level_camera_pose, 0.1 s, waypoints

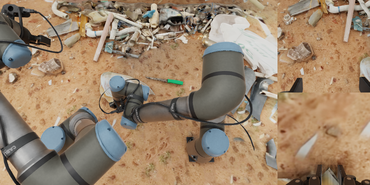R -90 957 403, -1 100 1, -94 -1 -34, 29. L -436 552 533, -1 87 50, 100 3 -1, 88. Camera 989, 2 88 47, 100 -2 0
R477739351499600501406499466029 L391638383499587550600503499088

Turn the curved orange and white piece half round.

R477739351500600500406500467048
